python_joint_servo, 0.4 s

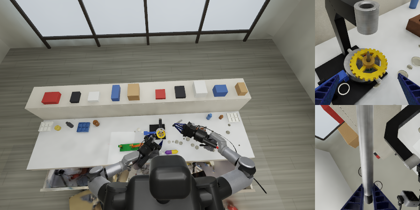R joints -32 -71 52 -94 -17 -36 81, 447 -134 258, 57 81 -11, -54 27 -80, 15. L joints -28 44 -62 -109 -22 31 23, 404 3 97, 70 -58 -42, -64 -77 -1, 94. Camera 31 19 1317, 49 -2 -87, -5 -100 0
right.servo_j([-0.564, -1.234, 0.911, -1.637, -0.291, -0.622, 1.410])
right.gripper.move(0.015)
left.servo_j([-0.487, 0.769, -1.085, -1.907, -0.389, 0.538, 0.401])
left.gripper.move(0.094)

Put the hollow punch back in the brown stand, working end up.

right.servo_j([-0.458, -1.226, 0.821, -1.616, -0.219, -0.595, 1.144])
right.gripper.move(0.000)
